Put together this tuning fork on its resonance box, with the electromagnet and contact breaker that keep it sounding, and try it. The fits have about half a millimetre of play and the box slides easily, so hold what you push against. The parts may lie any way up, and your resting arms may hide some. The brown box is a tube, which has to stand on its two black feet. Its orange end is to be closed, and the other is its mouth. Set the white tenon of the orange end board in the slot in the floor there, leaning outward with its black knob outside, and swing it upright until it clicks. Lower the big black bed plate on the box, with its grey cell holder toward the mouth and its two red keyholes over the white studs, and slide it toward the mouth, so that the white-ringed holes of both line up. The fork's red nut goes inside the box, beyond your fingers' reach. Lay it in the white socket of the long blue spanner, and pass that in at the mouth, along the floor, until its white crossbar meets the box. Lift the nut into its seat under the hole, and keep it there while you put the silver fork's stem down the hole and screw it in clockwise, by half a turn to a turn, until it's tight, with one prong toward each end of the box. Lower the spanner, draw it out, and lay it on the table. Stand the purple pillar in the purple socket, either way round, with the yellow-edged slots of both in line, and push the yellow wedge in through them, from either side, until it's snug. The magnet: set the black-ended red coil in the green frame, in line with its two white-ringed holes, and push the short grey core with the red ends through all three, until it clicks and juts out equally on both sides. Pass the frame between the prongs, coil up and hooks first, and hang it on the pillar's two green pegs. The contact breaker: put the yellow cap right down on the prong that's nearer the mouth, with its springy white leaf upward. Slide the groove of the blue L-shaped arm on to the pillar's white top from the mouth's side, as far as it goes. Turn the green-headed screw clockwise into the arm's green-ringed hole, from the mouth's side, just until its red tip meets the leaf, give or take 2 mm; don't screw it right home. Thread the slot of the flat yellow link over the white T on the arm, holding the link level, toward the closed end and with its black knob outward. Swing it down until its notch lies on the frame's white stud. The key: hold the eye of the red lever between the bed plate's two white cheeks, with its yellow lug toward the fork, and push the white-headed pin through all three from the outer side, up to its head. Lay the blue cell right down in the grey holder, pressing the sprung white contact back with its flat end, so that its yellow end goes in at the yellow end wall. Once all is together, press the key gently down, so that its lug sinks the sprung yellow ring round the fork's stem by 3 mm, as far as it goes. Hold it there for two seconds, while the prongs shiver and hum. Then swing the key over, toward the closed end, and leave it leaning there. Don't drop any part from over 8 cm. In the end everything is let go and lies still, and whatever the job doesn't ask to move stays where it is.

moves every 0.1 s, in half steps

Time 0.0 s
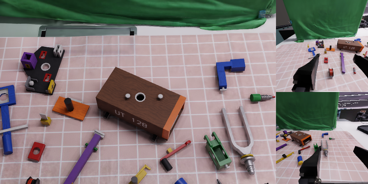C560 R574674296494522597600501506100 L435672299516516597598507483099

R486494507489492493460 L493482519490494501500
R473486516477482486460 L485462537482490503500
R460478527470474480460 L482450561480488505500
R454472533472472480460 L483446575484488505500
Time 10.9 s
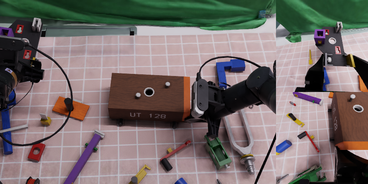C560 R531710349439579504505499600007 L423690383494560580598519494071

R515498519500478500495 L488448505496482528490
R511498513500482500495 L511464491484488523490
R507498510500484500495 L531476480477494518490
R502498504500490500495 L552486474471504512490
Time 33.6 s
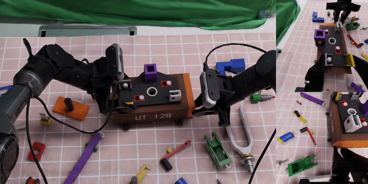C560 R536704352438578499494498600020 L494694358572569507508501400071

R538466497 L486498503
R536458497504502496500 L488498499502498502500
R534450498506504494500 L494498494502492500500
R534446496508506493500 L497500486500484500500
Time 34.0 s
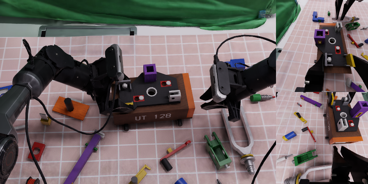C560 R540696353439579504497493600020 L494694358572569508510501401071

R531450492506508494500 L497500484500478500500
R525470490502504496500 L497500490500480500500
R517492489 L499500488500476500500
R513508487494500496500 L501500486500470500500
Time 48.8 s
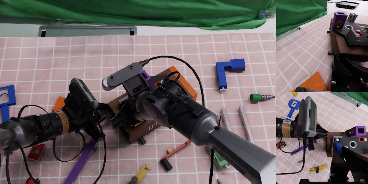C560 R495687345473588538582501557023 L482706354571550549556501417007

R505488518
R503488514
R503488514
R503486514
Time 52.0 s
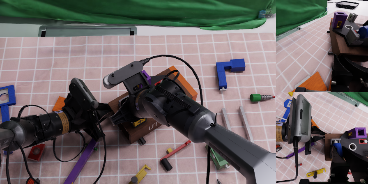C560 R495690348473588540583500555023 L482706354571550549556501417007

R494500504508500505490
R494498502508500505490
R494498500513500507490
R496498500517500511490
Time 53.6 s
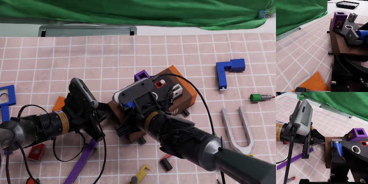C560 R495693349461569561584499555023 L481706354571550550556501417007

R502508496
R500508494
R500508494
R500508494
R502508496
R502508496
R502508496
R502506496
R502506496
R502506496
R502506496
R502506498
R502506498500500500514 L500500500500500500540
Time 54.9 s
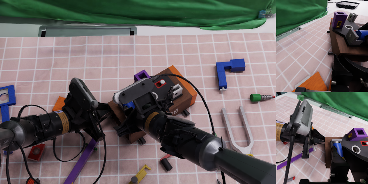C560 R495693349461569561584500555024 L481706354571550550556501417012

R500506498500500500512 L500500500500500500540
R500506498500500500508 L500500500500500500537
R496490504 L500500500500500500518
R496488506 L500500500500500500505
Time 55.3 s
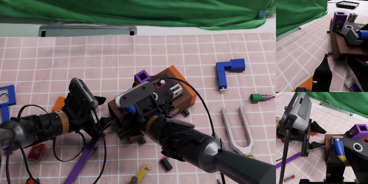C560 R495696347462571560584500554034 L481706354571550550556501417053

R496488506
R496488504
R496490504
R496490504
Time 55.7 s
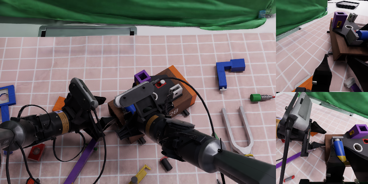C560 R495696347462570560584499555034 L481706354571550550556501417054

R496490504
R502480500 L489494493
R506468496504502502500 L479488487
R515458483 L468480478
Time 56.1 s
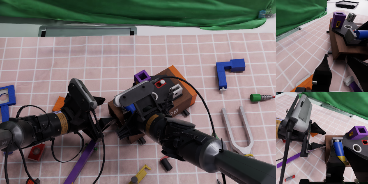C560 R495693347461569560583499555034 L480705353571550549556502417054

R522454472 L462474473
R546462477498506496500 L450462472500494502500
R565472485493512492500 L440452474504488506500
R567478489491514491500 L440452480505484510500
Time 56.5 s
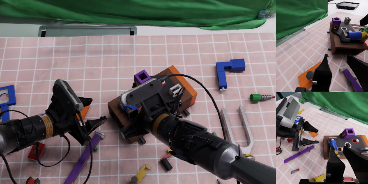C560 R500686344462569562585499553034 L473698350569550553558505419054

R582492500487518489500 L443468484505480514500
R593504505485520487500 L443482484503478516500
R601512509483522485500 L441488484503476518500
R574514503487518489500 L455494491503480512500
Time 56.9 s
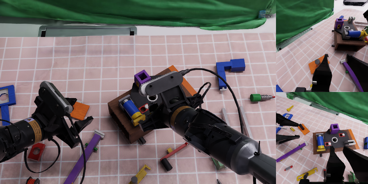C560 R511685346471574561589497546034 L466694347560553560565512425054

R574516501487516489500 L456498495503480512500
R582518500485518491500 L454502495501476514500
R596520501481520489500 L445504494501474518500
R572518497483516491500 L458504495499480514500
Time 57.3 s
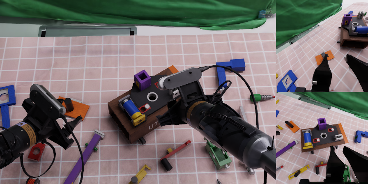C560 R524687348482579558593495537034 L458693347547556568572519434054

R572520493483514491500 L460506495499480512500
R578520492481516491500 L457508493497478514500
R592524493479518491500 L449512492495476516500
R569518489483514493500 L461510493497482512500
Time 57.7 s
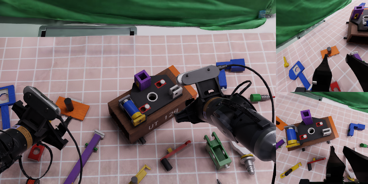C560 R536690349490585552595493529034 L451694346535560572577525442054

R569520485482514495500 L461512493495482512500
R575522480479514493500 L457512489493480513500
R589528477475516494500 L449514488489476515500
R567522479480512495500 L461512489491482511500
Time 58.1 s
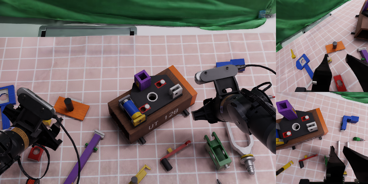C560 R547693348496589545597492523034 L445695345523564573581529449054

R564524475478512498500 L463514487489482511500
R570528469474512498500 L461514485489480511500
R582534466470514498500 L453514481485476511500
R560528472476510500500 L465510485489482509500
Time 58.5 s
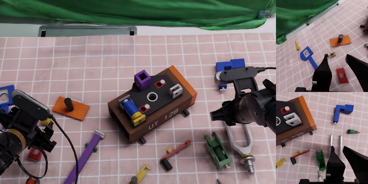C560 R558695345500593536598493517034 L439697343512570570584531455054

R556534468474508504500 L469510484486482505500
R557540462472508506500 L469508482486482505500
R567548455469510508500 L462508481482480507500
R547540462474508506500 L473504486488484505500
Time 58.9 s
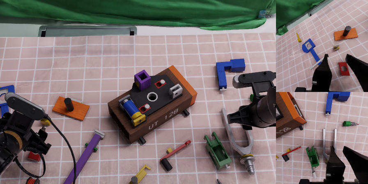C560 R568700342500597525599497513034 L434699340503576565587530461054

R522528470482504505500 L474506478482482501500
R504518478488502503500 L472508470474478500500
R501512482492500503500 L475508460466476496500
R501512482492502503500 L483508453461476493500
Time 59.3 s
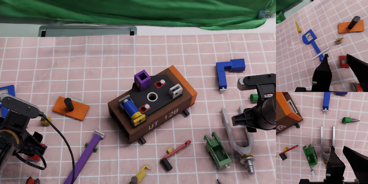C560 R570701341499597522599498512034 L430701335496585553591525466054

R501512482492502503500 L496506452463480487500
R501510484492502503500 L505504456465482485500
R501506490 L507500465473488486500
R500504496 L510500473481492487500
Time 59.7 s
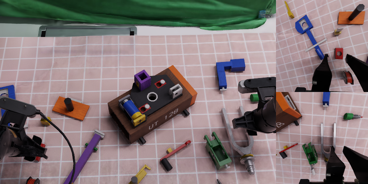C560 R570702339498598519599500511034 L431701329499593537595513471054

L510502477485494489500
L511502481487496491500
L511502483487496491500
L511502483487498491500
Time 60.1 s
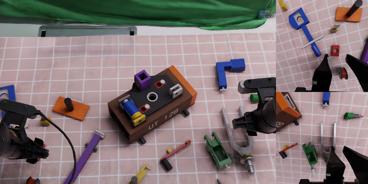C560 R570703338498598519599500511034 L433702327503595531596506473054

L509504481487496491500
L507504485489498493500
L503504490492498495500
L500504494494498496500
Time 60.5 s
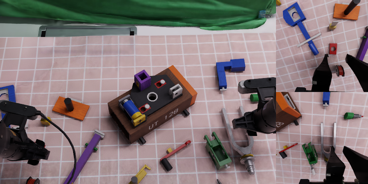C560 R570703338498598519599500511034 L435702325506596528596501473054

L500504496
L498504496
L498504496
hold
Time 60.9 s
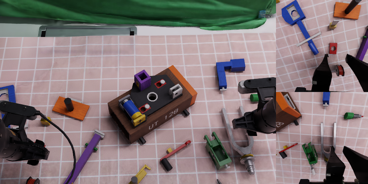C560 R570703338498598519599500511034 L434702325507596526596500474054

hold
hold
hold
hold
L502510504
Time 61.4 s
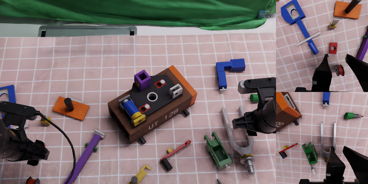C560 R570703338498598519599500511034 L434702324507596526597500474054

L503522508
L505530512502502500500
L505534514
L505524510
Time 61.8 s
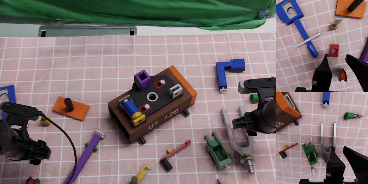C560 R570703338498598519599500511034 L434706326507596525597500474054

L502522506
L502522504
L502524504
L504524502
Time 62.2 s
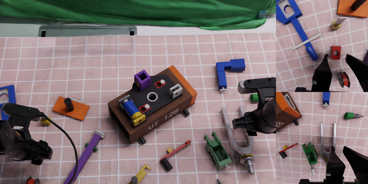C560 R570703338498598519599500511034 L434710327507596525597500474054

L504520502
L504520502
L504520502
L504518502
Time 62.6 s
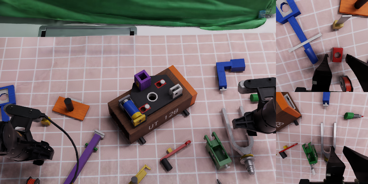C560 R570703338498598519599500511034 L435712328507596526597500474054

L504512500
L504508498
L504506498
L504506498
L504506498
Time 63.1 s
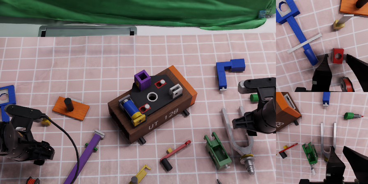C560 R570703338498598519599500511034 L435713328507596526597500474054

L504504496
L502504498
L502502498
hold
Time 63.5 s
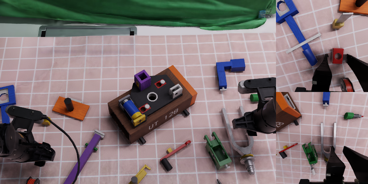C560 R570703338498598519599500511034 L435714328507596526596500473054

hold
hold
hold
L500498500500500500460
L500498500500500502460
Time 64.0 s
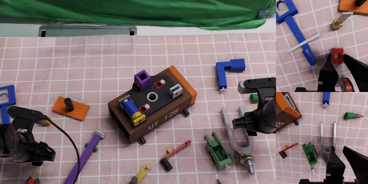C560 R570703338498598519599500511034 L435714328507596526596500473034

L500500500500500502461
L498500500500500500474
L498498500500500500474
L498498500500500500473
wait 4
L500484500
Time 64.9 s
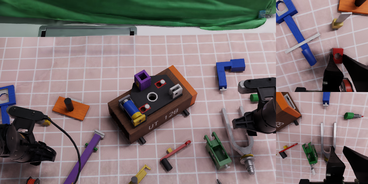C560 R570703338498598519599500511034 L435714328507596526596500473028

L500470500
L491448515500494500490
L482430531500488500490
L466444553498480500490
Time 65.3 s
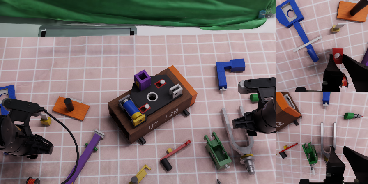C560 R570703338498598519599500511034 L434706330506596526597500476028

L455466563496474502490
L449486570494472502490
L461498547494480500490
L461502549496480500490
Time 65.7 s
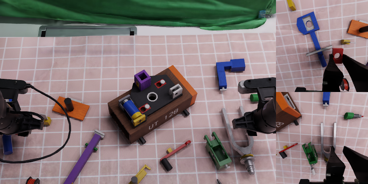C560 R570703338498598519599500511034 L427703340502597525599501488028

L458506555498478500490
L451508570500472500490
L462506551500478500490
L462506551500478500490
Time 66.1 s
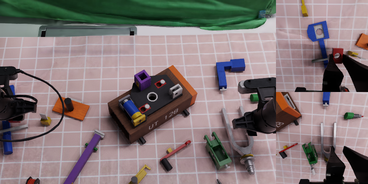C560 R570703338498598519599500511034 L421704350499597525600501501028

L458508557500478500490
L455508563502476500490
L462506553502478500490
L465506541502482498490
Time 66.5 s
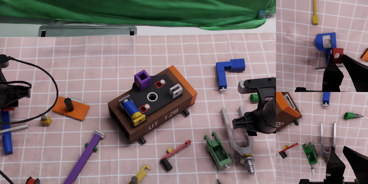C560 R570703338498598519599500511034 L415706359496597526599501512028

L470508532500484498490
L472508528500486500490
L476508524500488500490
L479506520500490500490
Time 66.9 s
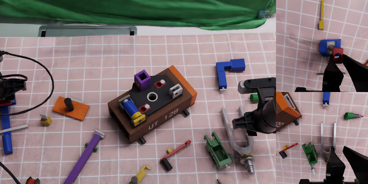C560 R570703338498598519599500511034 L411708363495596526598500519028

L481504517500492500490
L483502515500492500490
L483502515502492500490
L483502515502492500490
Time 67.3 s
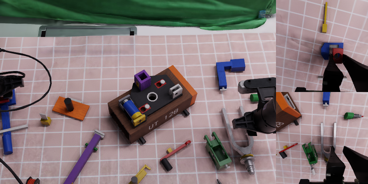C560 R570703338498598519599500511034 L409708365494596526598500522028

L487502511500492500490
L491500509
L492500505
L494500504
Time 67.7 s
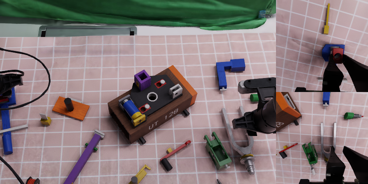C560 R570703338498598519599500511034 L408709366494596526597500524028

L494498502
L494498502
L496498502
hold
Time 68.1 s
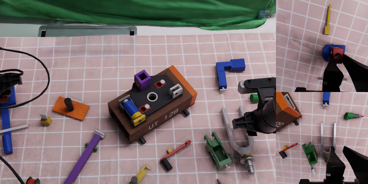C560 R570703338498598519599500511034 L407709367493596526597500525028

hold
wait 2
L500506500
L500512500
L500512500
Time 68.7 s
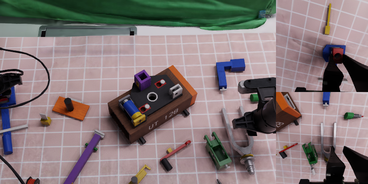C560 R570703338498598519599500511034 L407709367493597525597500525028

L500510500
L500506500
L500504500
L500506500
L500504500
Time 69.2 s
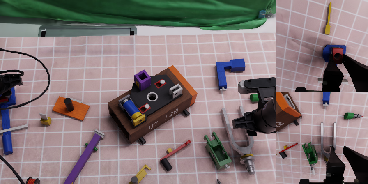C560 R570703338498598519599500511034 L407710367493597525597500525028

hold
hold
hold
hold
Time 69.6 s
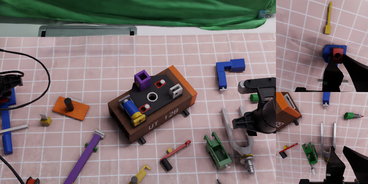C560 R570703338498598519599500511034 L407710367493596526597500525028

hold
L500502500
hold
L500504500
L500504500
L500506500
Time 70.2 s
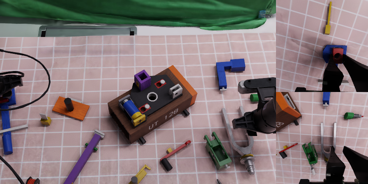C560 R570703338498598519599500511034 L407711367493596526597500525028

L500508500
L500508500
L500506500
L500504500
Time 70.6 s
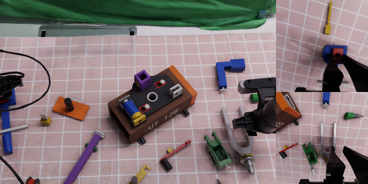C560 R570703338498598519599500511034 L407711367493596526597500525028

L500504500
L500504500
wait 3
L500502500500502500514
L500502500500502500510
L500502500500502500507
hold
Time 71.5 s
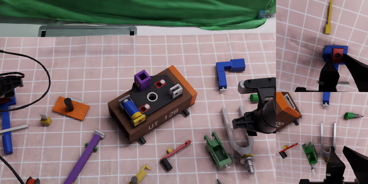C560 R570703338498598519599500511034 L407712367493596526597500525037

hold
hold
hold
hold
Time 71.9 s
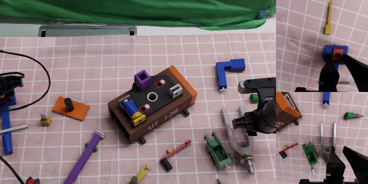C560 R570703338498598519599500511034 L407712367493596526597500524037

L502488496
L502478494
L503470492
L503462488
L505458486
